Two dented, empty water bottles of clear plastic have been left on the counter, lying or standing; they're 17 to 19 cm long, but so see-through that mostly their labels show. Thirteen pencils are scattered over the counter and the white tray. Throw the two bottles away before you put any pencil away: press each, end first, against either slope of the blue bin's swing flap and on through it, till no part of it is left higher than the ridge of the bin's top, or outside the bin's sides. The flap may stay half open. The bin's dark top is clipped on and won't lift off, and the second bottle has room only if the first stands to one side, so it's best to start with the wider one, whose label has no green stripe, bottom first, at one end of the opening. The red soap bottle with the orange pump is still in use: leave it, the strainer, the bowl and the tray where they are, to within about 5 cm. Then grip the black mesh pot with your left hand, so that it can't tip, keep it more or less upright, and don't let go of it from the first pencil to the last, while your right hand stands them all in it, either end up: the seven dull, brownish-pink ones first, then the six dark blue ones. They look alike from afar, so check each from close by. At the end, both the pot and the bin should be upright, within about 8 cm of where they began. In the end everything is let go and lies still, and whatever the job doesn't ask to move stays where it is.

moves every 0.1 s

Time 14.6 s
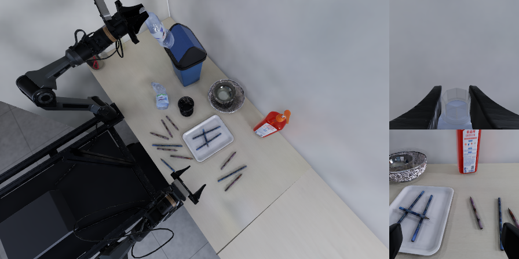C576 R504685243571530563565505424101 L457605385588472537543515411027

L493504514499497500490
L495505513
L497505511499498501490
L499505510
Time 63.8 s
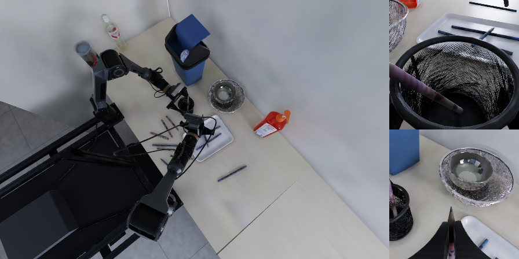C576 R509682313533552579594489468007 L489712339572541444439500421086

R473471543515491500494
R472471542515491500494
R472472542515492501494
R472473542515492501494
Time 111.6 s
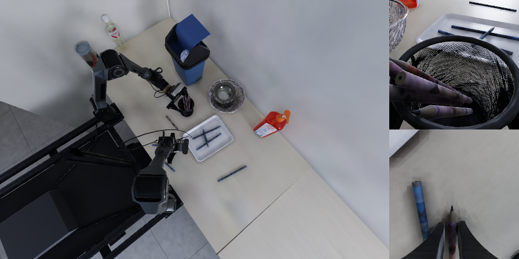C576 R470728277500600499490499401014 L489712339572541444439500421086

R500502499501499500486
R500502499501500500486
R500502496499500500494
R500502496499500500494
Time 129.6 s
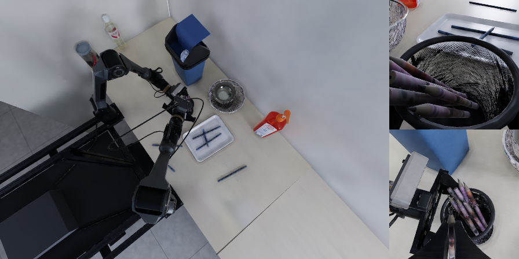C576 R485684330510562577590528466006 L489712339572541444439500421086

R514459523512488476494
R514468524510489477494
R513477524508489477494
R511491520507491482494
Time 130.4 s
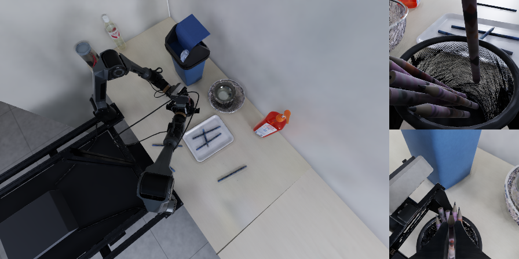C576 R489690338513554583599499485007 L489712339572541444439500421086

R503508506505499499494
R503505506506500499494
R503504506506501499494
R503502506505501499494
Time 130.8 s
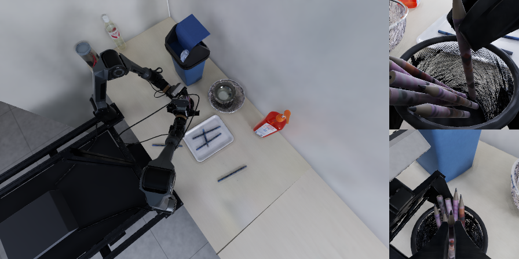C576 R489697338513554583599500485007 L489712339572541444439500421086

R503499506505500499494
R502496507505500499494
R502495507505500499494
R502495506505500499494
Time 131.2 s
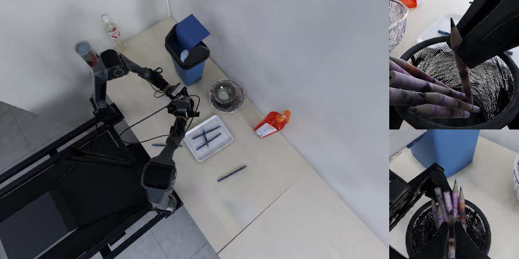C576 R489701338513553583599500485007 L489712339572541444439500421086

R502494506505500499494
R502491506505500499494
R503491506504500499494
R503491506504500499494
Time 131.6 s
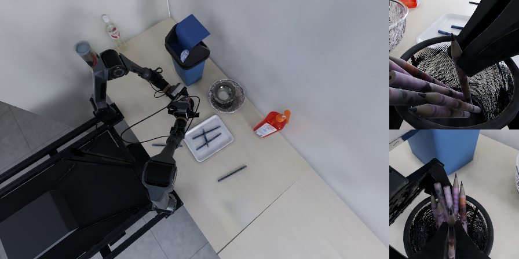C576 R489703338513553584599500485007 L489712339572541444439500421086

R503490506504500499494
R503488506505500499494
R503487506505500499494
R503487506505500499494
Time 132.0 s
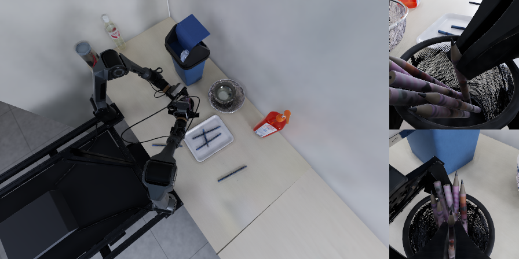C576 R489703338513553584599500485007 L489712339572541444439500421086

R503487506504500499494
R503487505504500499494
R502488505504500499494
R502488505503500499494
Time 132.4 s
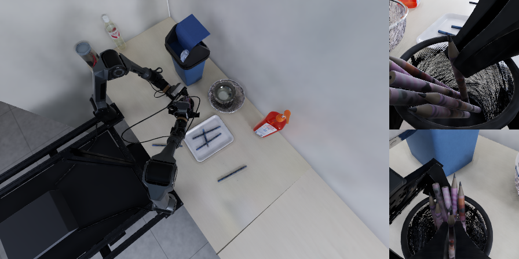C576 R490703339513552584599500484007 L489712339572541444439500421086

R501490504
R501492503
R500494502
R500496501
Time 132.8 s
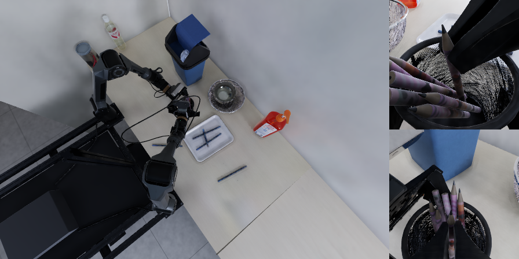C576 R490701340513551585599500484007 L489712339572541444439500421086

R500497500
hold
hold
hold
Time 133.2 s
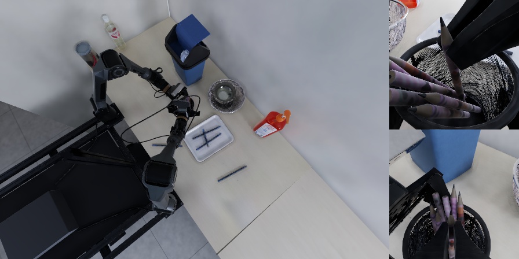C576 R490700340514550585599500485007 L489712339572541444439500421086

hold
hold
hold
hold
R500501500500500500520
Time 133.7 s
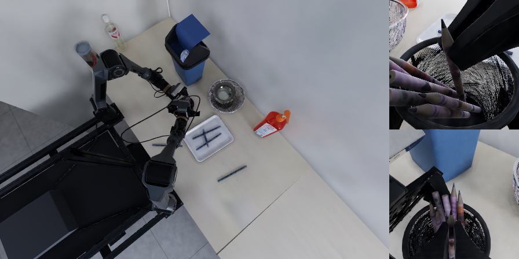C576 R490701340514550585599499485009 L489712339572541444439500421086

R500501500500500500520
R499498496499500499514
R498496491498499499500
R494493480495497497500
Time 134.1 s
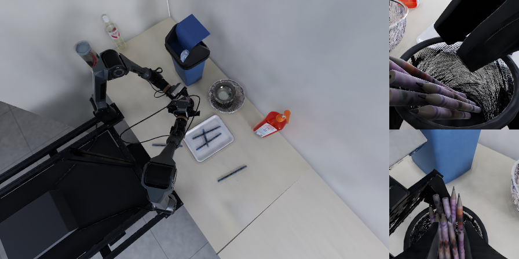C576 R490698339514550585599498485025 L489712339572541444439500421086

R490495469492496496500
R486499460488495495500
R485503456487494494500
R482507455486492494500
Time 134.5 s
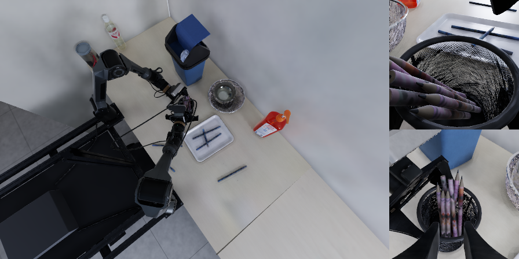C576 R487695327513558581599491491025 L489712339572541444439500421086

R480510455485492495500
R480512455485491495500
R480514455485491495500
R480515455485490495500
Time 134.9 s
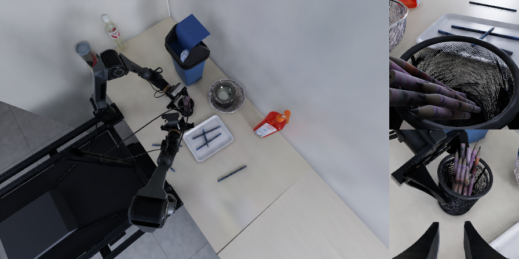C576 R481696313510568573599484502025 L489712339572541444439500421086

R480516455485490495500
R480517455484488495500
R479517456484488496500
R479518456484488496500
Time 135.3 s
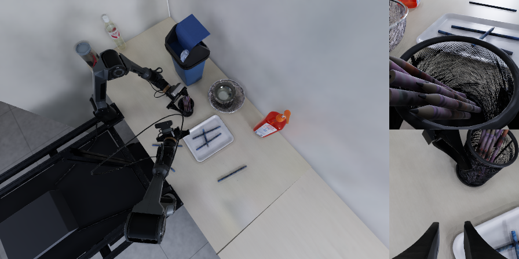C576 R475698300505578563596479517025 L489712339572541444439500421086

R479519455484488496500
R480520455484487496500
R480521455483485495500
R480522455483484495500
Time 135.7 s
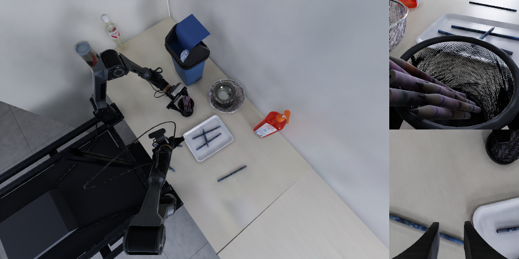C576 R469702287501586551591479535025 L489712339572541444439500421086

R480522455482484495500
R481523456481484495500
R482523456480484495500
R484523459480484495500
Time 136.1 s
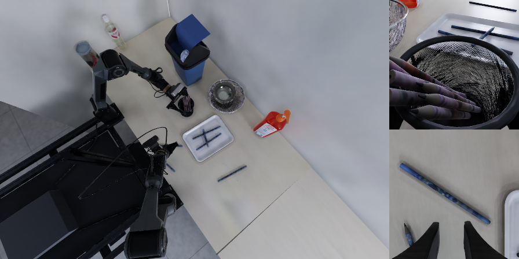C576 R462707275498594534583483554025 L489712339572541444439500421086

R487522463481485495500
R491518471485488496500
R493519474485490497500
R495518477486491497500
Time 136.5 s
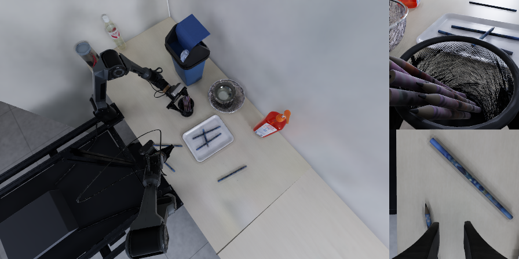C576 R459711268497598521574488566025 L489712339572541444439500421086

R495518479486492497500
R496515482488494497500
R496513485489495498500
R497512488490496498500
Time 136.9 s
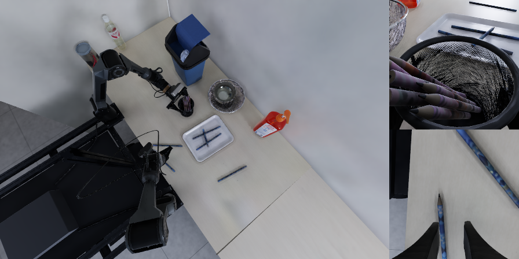C576 R458714264499599511569493572025 L489712339572541444439500421086

R497511489490496498500
R497510490491497498500
R497510491492497498500
R498510492492497498500
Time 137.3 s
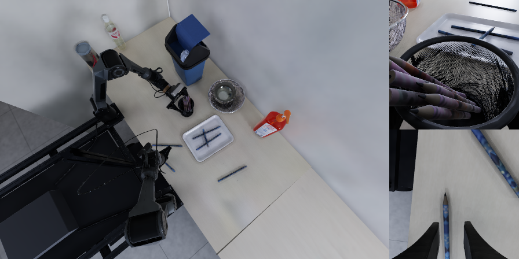C576 R457716263500600505567496575025 L489712339572541444439500421086

R499508493494498499500
R499506494495499499500
R499505494496499499500
R499505494496500499500
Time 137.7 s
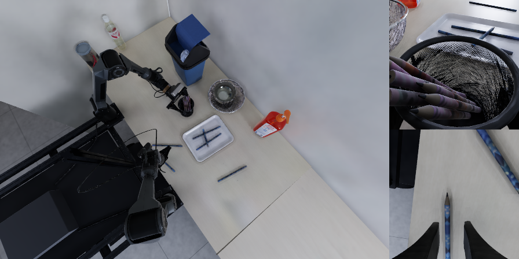C576 R457717263500600503565497576025 L489712339572541444439500421086

R500505494496500499500
R500504495497500500500
R500502497
hold
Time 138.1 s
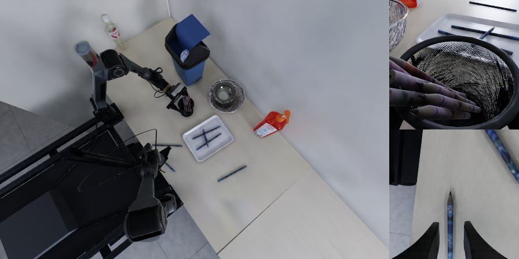C576 R457718262501600501565499576025 L489712339572541444439500421086

hold
R499511499
R498520500
R497527500
R497529501
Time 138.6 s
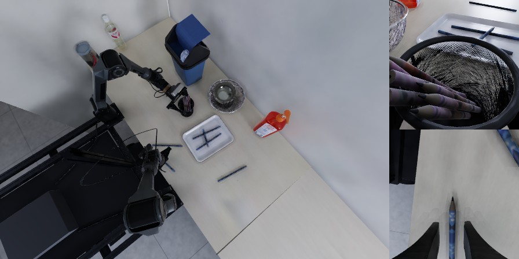C576 R457724261501600498565500576025 L489712339572541444439500421086

R498521501501501500489
R499514501501501500489
R499507500501501500494
R500503499
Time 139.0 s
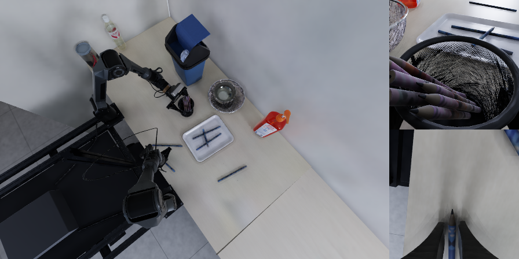C576 R456728262501600499565500576015 L489712339572541444439500421086

R500502499
R500502499
R500502498
R500502498
R500502499501500500485
R500502499501500500485
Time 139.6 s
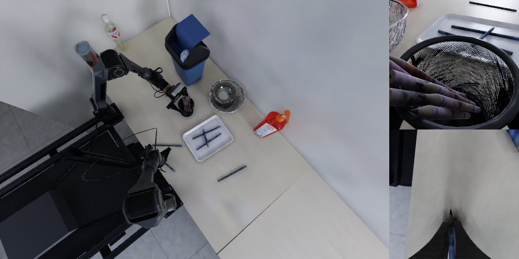C576 R456728261501600499565501576006 L489712339572541444439500421086

R501502500501500500494
R501502500501501500494
R501502500501501500494
R502497501503501501494
R503492502506501502494
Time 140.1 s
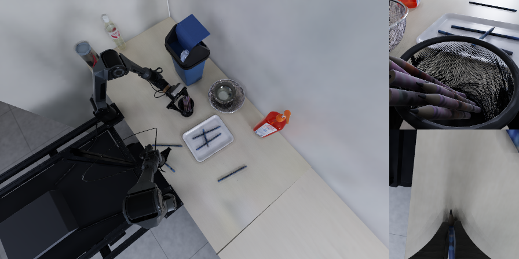C576 R456728261501600500565500576006 L489712339572541444439500421086

R505482508511503503494
R507472513515504503494
R509466521517506503494
R511464525517507503494
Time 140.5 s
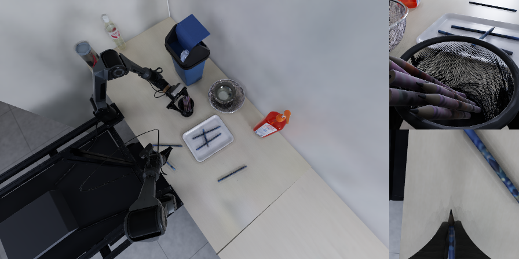C576 R458720265498599514569491572006 L489712339572541444439500421086

R514466528516508503494
R514465531516508502494
R515465534515508501494
R515465536514508501494
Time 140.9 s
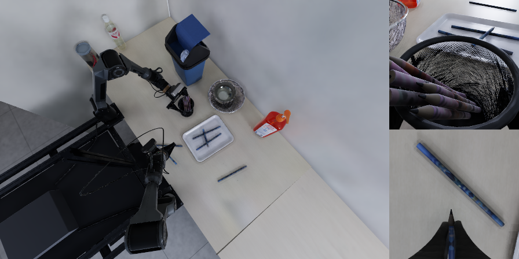C576 R462711274498596529575483564006 L489712339572541444439500421086

R516466537515509501494
R517466537516509501494
R517467538519510501494
R518466539522511501494
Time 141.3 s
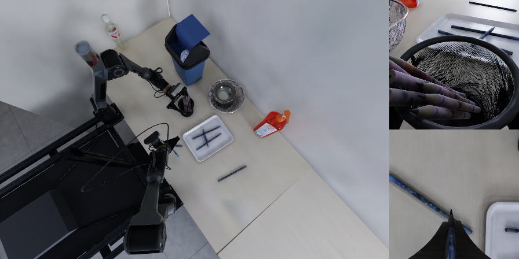C576 R467704284500591542581475552006 L489712339572541444439500421086

R518465541524511501494
R518465541525511502494
R519464542524511503494
R519465542524511504494
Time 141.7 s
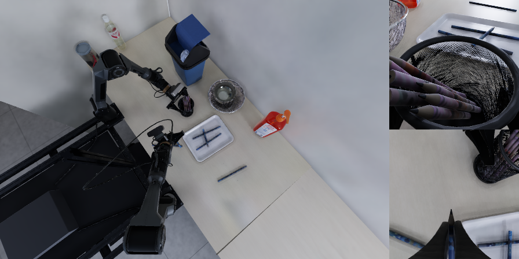C576 R472696296505578562588467535006 L489712339572541444439500421086

R518466542523510505494
R518469541521509505494
R518470541521508506494
R518470542521507507494
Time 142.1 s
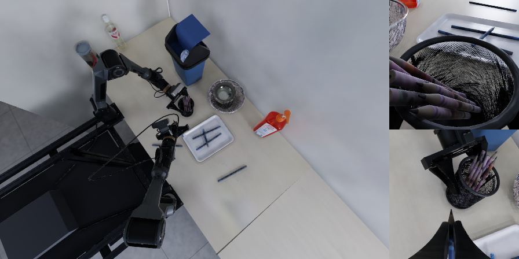C576 R477689308508564576592467519006 L489712339572541444439500421086

R518469542521506509494
R518469542521504510494
R516470542520502511494
R515471542520501511494
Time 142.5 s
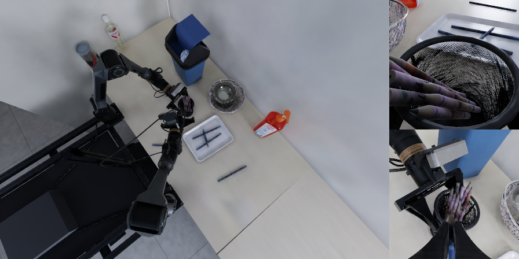C576 R483683321506549587596474508006 L489712339572541444439500421086

R516472542519499513494
R516473542519498514494
R514479540518496514494
R511484537517495515494
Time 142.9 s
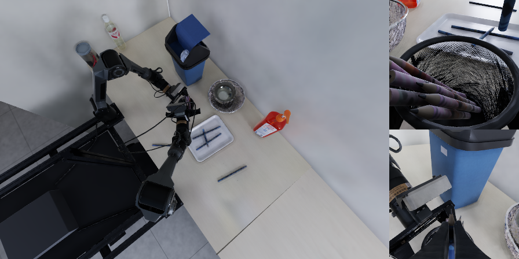C576 R488680334499533594599489505006 L489712339572541444439500421086

R508497528514495513494
R506508521511495510494
R503519512507497505494
R503523507505499501494
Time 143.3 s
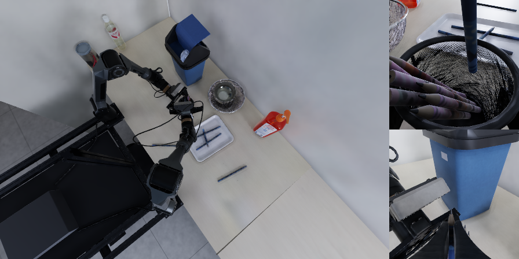C576 R488686340491525596600501509006 L489712339572541444439500421086

R503514504504500499494
R504513501503500499494
R504513501503500499494
R504514501503501499494
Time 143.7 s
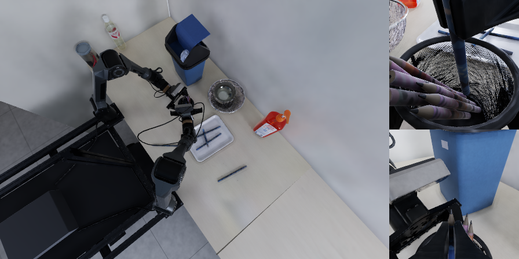C576 R488693341490524597599501510006 L489712339572541444439500421086

R504511500503501499494
R504507500
R503504500
R503503500
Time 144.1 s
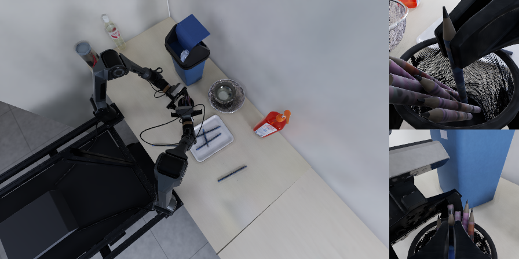C576 R488698341490523597600502510006 L489712339572541444439500421086

R504503500
R504503500
R504503501
R504502501
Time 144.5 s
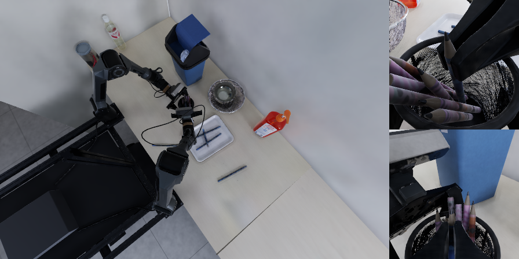C576 R488701341490523597599502510006 L489712339572541444439500421086

R504499500
R504498500
R504499500
R504499500
R504499500
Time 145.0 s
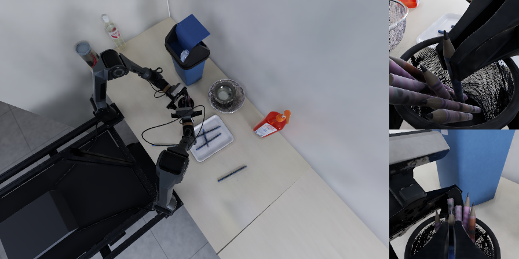C576 R488700341490522597599501510006 L489712339572541444439500421086

R504499500
R503499500
R503499500
hold
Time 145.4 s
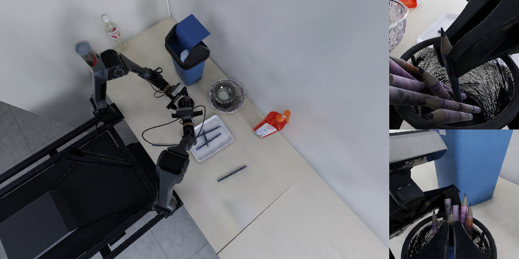C576 R489700341491522597600500509006 L489712339572541444439500421086

hold
hold
hold
R500500500500500499520
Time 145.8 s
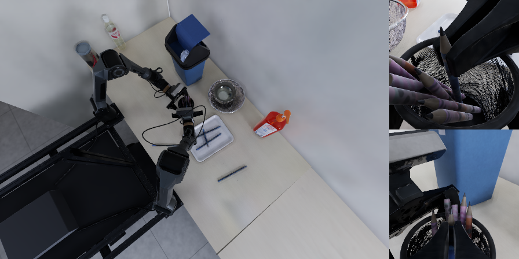C576 R489700341491522597600500509009 L489712339572541444439500421086

R500499500500500499520
R499500500500500500514
hold
hold
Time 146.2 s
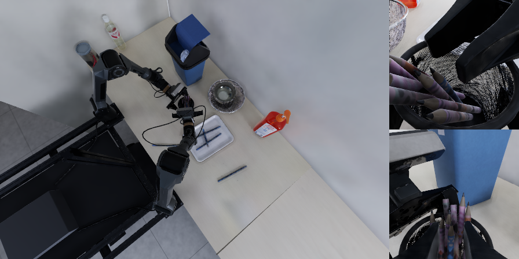C576 R490700341491521597600500509025 L489712339572541444439500421086

hold
R499498496498501498500
R501496493496502496500
R504492484491504491500
R506487477488505487500
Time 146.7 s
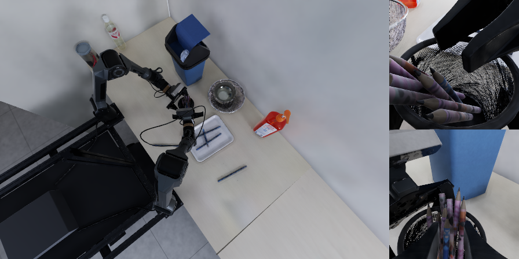C576 R491700338496528596600495506025 L489712339572541444439500421086

R510484471486506485500
R512483469486507484500
R516486468484508484500
R518490467483508485500
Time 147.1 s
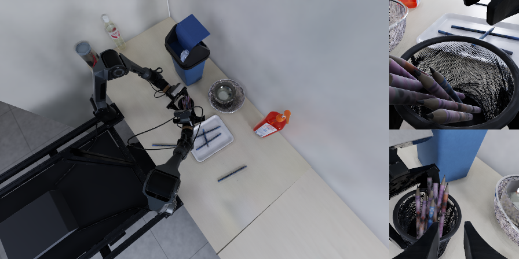C576 R496695328510544589598478500025 L489712339572541444439500421086

R520495468481507487500
R520500468480507489500
R521506470478506491500
R521508473477505492500
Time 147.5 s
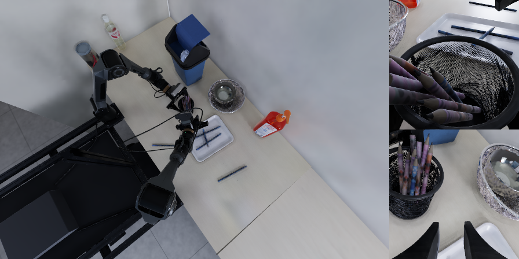C576 R502697317522563575594467501025 L489712339572541444439500421086

R521508479478505495500
R520509482478504497500
R518511484478502499500
R516515485477501502500
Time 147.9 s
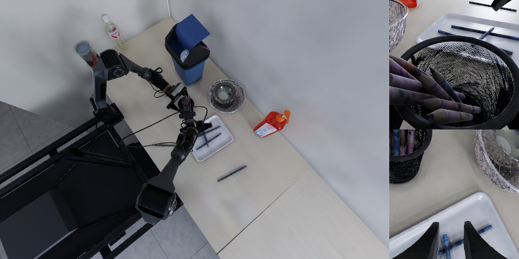C576 R508701311526579556593465506025 L489712339572541444439500421086

R514519486477500503500
R513520488477500504500
R511520490477499506500
R510519491478499507500
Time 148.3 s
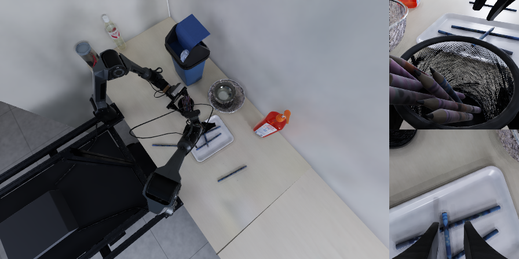C576 R512708307522592533595472515025 L489712339572541444439500421086

R506512493485499505500
R504510494486499506500
R504509496487498506500
R505509496488498506500
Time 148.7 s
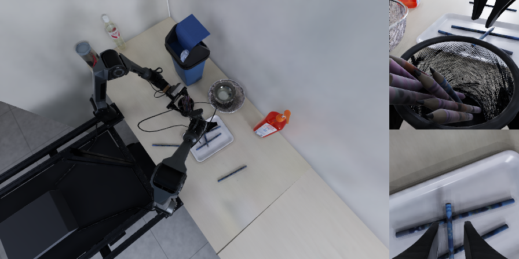C576 R513713305514597517596482520025 L489712339572541444439500421086

R504506497492499505500
R503505497492499505500
R503505498491498506500
R502506498490497507500
